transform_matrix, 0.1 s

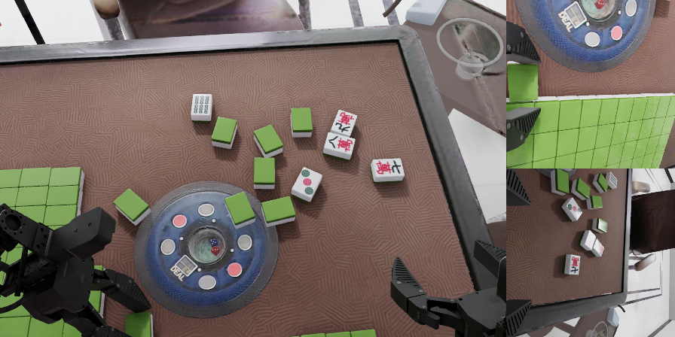R 369 -229 122, 80 13 -58, 15 -99 -1, 108. L 311 181 38, -24 -51 -83, -96 -2 29, 56. Camera 161 28 752, 49 -3 -87, -7 -100 0
right matrix: 0.576 0.145 0.805 0.369 0.075 -0.989 0.125 -0.229 0.814 -0.012 -0.581 0.122; gripper: 0.108
left matrix: 0.165 -0.957 -0.238 0.311 -0.859 -0.021 -0.511 0.181 0.484 0.289 -0.826 0.038; gripper: 0.056

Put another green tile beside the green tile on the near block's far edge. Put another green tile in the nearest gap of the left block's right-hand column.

left matrix: 0.147 -0.968 -0.206 0.312 -0.859 -0.021 -0.511 0.182 0.490 0.252 -0.835 0.052; gripper: 0.057
